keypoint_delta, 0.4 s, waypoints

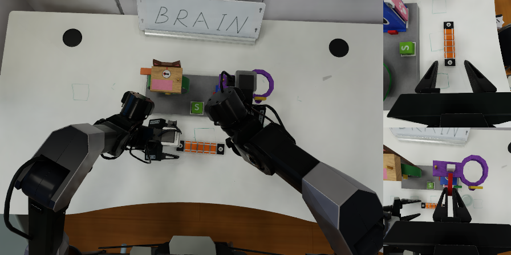R 105 774 194, 2 80 61, 100 2 -6, 15. L -44 910 109, 70 71 -7, -10 -1 -100, 65. Camera 951, 0 99 17, 100 0 0

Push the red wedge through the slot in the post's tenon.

R500501503516501500486500501 L500500500500500496501500504
